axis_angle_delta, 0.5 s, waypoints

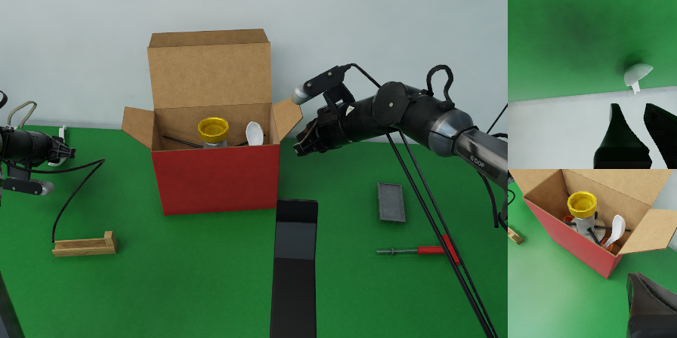R 416 -50 224, 51 51 -69, 71 -70 0, 0. L 522 466 82, 72 -4 -69, 14 99 8, 30. Camera -196 11 752, 71 3 -70, 5 -100 0

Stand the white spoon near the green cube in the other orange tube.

right position: 0.0 0.0 0.0
left position: 0.4 2.0 -2.0; rotation: -0.66 0.01 0.75 11.3; gripper: 3.1
